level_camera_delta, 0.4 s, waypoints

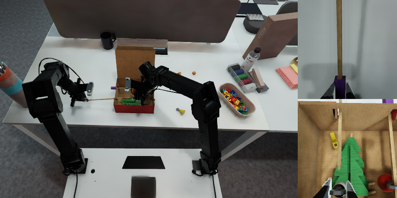R -56 784 515, -57 82 1, 0 -1 100, 17. L -326 818 518, 35 93 1, -1 1 -100, 11. Camera 871, 2 84 54, 100 -3 0

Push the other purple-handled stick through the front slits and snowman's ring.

R489500502500501499494 L500500500500500500489
